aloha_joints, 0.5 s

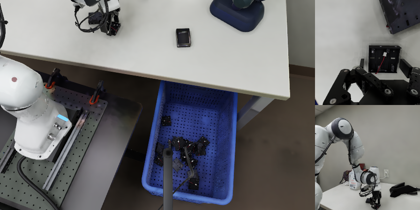R joints -5 17 -4 -141 -1 157 84, 473 -73 12, -2 -1 -100, 100 -5 -1, 79. Camera -152 -481 831, 37 12 -92, 30 -95 0
[-0.079, 0.301, -0.071, -2.453, -0.020, 2.745, 1.474, 0.88]

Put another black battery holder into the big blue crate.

[-0.085, 0.313, -0.064, -2.454, 0.002, 2.769, 1.464, 0.88]
